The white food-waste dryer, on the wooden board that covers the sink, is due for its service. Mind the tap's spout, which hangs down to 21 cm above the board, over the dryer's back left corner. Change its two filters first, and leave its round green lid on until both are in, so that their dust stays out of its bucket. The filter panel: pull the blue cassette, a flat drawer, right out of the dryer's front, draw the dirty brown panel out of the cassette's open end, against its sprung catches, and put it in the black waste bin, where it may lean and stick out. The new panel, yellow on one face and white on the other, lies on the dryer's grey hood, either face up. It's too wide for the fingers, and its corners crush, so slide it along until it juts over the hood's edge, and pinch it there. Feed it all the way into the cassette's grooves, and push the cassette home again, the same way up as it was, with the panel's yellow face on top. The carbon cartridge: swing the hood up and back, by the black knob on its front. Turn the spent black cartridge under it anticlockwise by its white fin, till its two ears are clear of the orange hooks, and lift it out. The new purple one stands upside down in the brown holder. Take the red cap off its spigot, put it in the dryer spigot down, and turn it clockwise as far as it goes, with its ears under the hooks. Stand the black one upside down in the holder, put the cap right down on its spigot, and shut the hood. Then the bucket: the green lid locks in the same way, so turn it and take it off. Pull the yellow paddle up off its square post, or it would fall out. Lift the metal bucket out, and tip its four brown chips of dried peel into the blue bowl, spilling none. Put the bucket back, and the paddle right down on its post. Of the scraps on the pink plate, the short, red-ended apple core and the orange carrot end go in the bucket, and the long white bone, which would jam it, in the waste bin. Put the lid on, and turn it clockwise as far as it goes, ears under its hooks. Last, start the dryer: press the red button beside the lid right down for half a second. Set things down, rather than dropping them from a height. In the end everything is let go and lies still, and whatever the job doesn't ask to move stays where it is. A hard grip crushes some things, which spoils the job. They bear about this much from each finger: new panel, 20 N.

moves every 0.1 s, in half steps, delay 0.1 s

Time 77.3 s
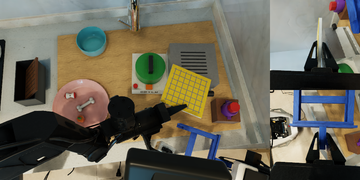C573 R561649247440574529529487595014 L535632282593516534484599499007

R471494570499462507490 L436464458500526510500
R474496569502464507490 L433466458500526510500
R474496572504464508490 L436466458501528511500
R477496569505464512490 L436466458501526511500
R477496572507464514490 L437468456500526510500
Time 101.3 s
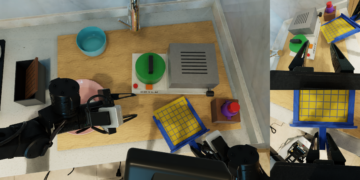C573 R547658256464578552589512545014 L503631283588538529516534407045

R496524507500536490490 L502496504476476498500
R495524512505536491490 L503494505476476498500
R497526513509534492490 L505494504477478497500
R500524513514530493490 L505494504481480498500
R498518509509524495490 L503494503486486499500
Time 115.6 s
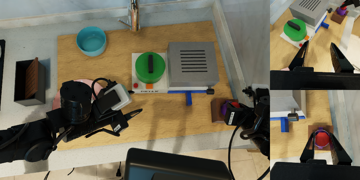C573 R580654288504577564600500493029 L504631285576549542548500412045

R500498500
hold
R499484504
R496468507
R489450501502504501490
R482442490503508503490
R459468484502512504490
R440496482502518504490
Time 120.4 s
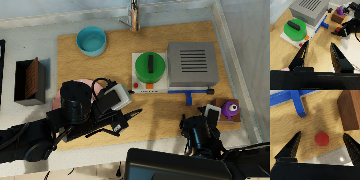C573 R557673277520577560595500468092 L504631285576549542548500412045

R519434487505496497500
R541438495509492495500
R561454495510486498500
R568462499512482502500
R573462506516478503500
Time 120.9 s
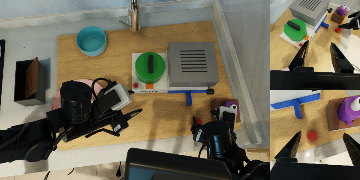C573 R564660275516574565597499478092 L504631285576549542548500412045

R572464510516474503500
R549476506512488502500
R544486516510492498500
R538494523508484496500
R545494524509488495500
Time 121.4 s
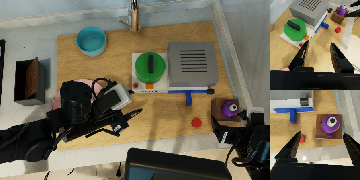C573 R575654278501567574600502497092 L504631285576549542548500412045

R528504523505496497500
R512512520
R503516518
R503510518
R503506518
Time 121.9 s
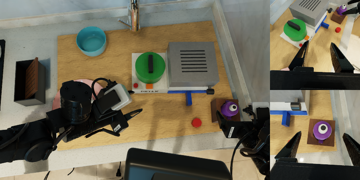C573 R580656282499566575600501501092 L504631285576549542548500412045

R502506517
R500506516
R503508515
R501504511
R502500507
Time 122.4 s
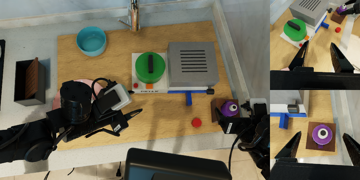C573 R580659285499566575600500500092 L504631285576549542548500412045

R502496504
R502496504
R500498503
hold
R500498503
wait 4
R501504506501498498460 L516500500501510496540
R500508510503498500460 L534502499503522490540
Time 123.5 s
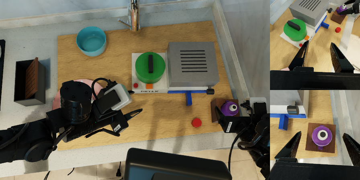C573 R580658286499565576600500501086 L504630284577548541547499412052

R499508507501498498460 L542506503505526488534
R500506503500500500460 L540514505502526488515
R500502500500500500460 L540514505503526487505
R500500500500500500460 L540514505505524488500
R500500500500500500460 L542516503503524490500
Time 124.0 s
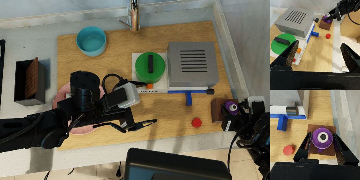C573 R580659287499564577600499502045 L514629284590536523525498403092

R500500500500500500460 L542514503503526490500
R497488503 L542514506505526488500
R498474506 L542514506503526487500
R496462507 L542518503502526488500
R496454507 L542518503503526490500
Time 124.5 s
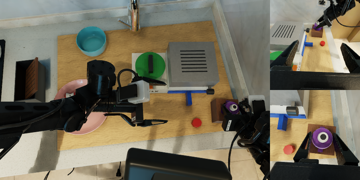C573 R580658287499566575600499502045 L524630284597524502501501400092

R498452506 L543518504503526490500
R499452504 L543516504502526488500
R494440498504498501490 L543516504502526488500
R489430491504494501490 L542518503503526490500
R465434489507478498490 L542518503503526490500
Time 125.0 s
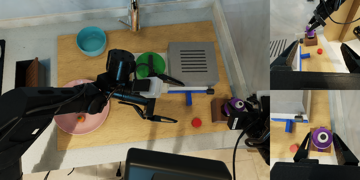C573 R579646287498566576600499504045 L535631283596512477476507403092

R445444488511466496490 L544518503502526488500
R433456484511460496490 L550518499502526488500
R431460483509460495490 L553520495502526488500
R458472489506476499490 L536518494499516494500
R462474492506478499490 L533518491498508499500
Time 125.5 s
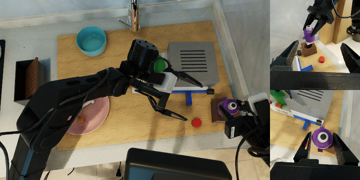C573 R567637284480561577595493530045 L544632284591504459459513410092

R461472491505476497490 L533512485
R456470490506476499490 L535502485503506497500
R474476494506486499490 L522502489
R478482495504488501490 L518508491
R478484495504486501490 L518508491
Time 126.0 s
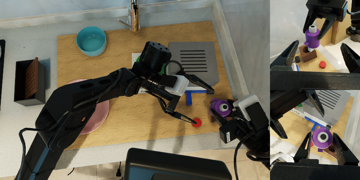C573 R560633282470560574589490545045 L550633281589503455455513412092

R478482495506486499490 L519504490
R483482496504490498490 L515502491
R483484496503490500490 L512502495
R484484497504490501490 L512502495
R484484497504490501490 L512502495
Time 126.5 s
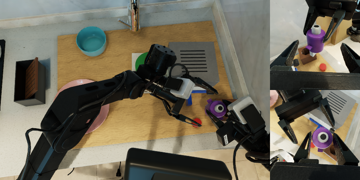C573 R556631281464559572584488553045 L553634280589503455455514412092

R484484497503492500490 L512502492
R488486498 L508502494
R494490498 L504502498
R498494499
R500494500
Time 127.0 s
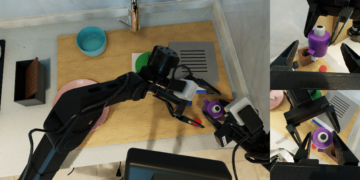C573 R553629280460558571582487556045 L555633279589503455455514412092

R500494500
R500494500
R498496499
hold
hold
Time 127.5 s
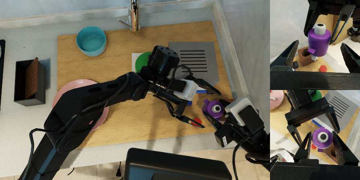C573 R553629280460558571582487556045 L555634279589503455455514412092

hold
hold
L505504497500500497460
L510506498498500496460
L512508495498500493460
L508508494498502496460
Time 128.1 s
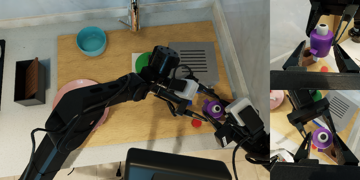C573 R553629280460558571582487556045 L556634279590501455456514411053

L504506495500502500460
L503504497500500500460
L503506497500500500460
L503504497500500500460
L503504497
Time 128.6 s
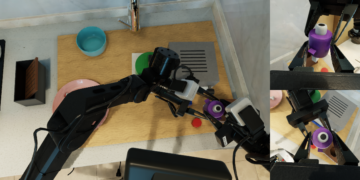C573 R554629280461558572582486555045 L556634279589499455456514412045

L503504497
L501504498
L501504498
L501504498
L501504498
hold
R497498500502498501529
R497498500502498501529
R502500501500500500524
R512508502498504496505 L497490500
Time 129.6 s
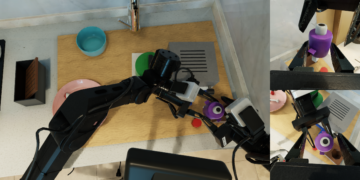C573 R552628280457556571581488558072 L557638278589501455455512411045

R509504502 L496484505
R507504501 L496484505
R507504501 L497488503
R504502501 L497492503
hold
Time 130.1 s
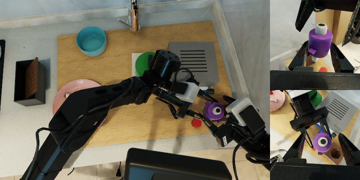C573 R553628281459556571581487557072 L557636278589500455455513412045

hold
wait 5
R507490485 L484492507488492505490
R514478473 L466484516477484509490
R521472468500504500500 L454476522474480510490
R524478468499506502500 L451470525474480510490
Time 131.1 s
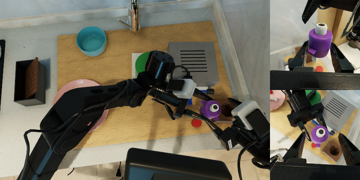C573 R556624277461557572582486556072 L552634280593500462462497407045

R517504488496512505500 L451472522475480508490
R514524511495520506500 L451474522475480508490
R509542523493522502500 L451478522474480510490
R507544526493520502500 L451480522472478508490
R506544528495520503500 L453480523474478507490
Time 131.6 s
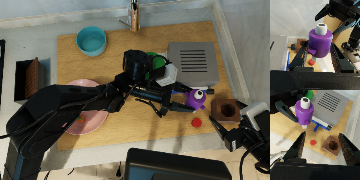C573 R559628278468558575589491545072 L542630285597500477478472407045

R507544529495522503500 L453484523475478508490
R508544528495522503500 L456488526474478510490
R508542528495520503500 L456486526472478508490
R508542528495520503500 L460488527474478507490
R507542529495522503500 L460490527475478508490
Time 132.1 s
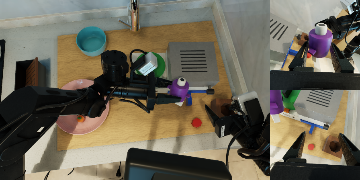C573 R562637285480560578596495528072 L532628290600505494498447415045

R506542531495522503500 L462494528475478508490
R506540531495522503500 L463494529472478508490
R506538531495522503500 L465498531472478508490
R505536532496520505500 L465498531472478508490
R503534531497516503500 L466500529475480508490
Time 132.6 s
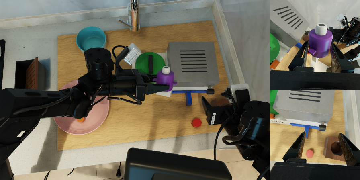C573 R564647292493563577600499509072 L523628297598514511517428433045

R503528528499512502500 L470500524479484506490
R502522523499508502500 L475500521483488504490
R501512514 L486500514490492502490
R500508513 L488500511493492502490
R499508514 L488500511492492504490
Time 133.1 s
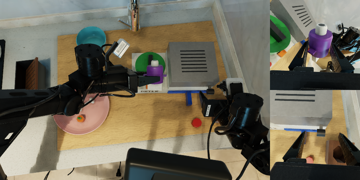C573 R564652297499565576600500502072 L518629302596521519528419448045

R500510516 L487500513490492502490
R499512514 L487500513490492502490
R499512514 L486500514493492502490
R497512513 L487498513492492501490
R498508509 L491498511494496501490
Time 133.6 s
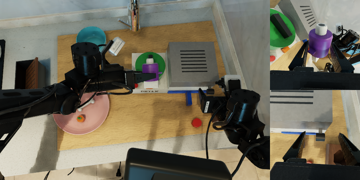C573 R565655300500565576600500501072 L514630304594525522532416457045

R498502506 L496498507
R497500503 L501498506
L500498503
hold
hold
R494502498502502501460 L504502508490488500490
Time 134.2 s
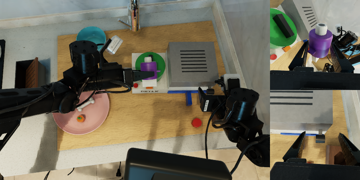C573 R565655301499564576600500501072 L514630304594526522533415458045

R491504498502502501460 L506504515478476498490
R493504496502502501460 L507506514474474494490
R495504496499502502462 L510506510474476491490
R498502496497500500474 L508508509475474493490
R500500497500500500481 L506508508475474493490
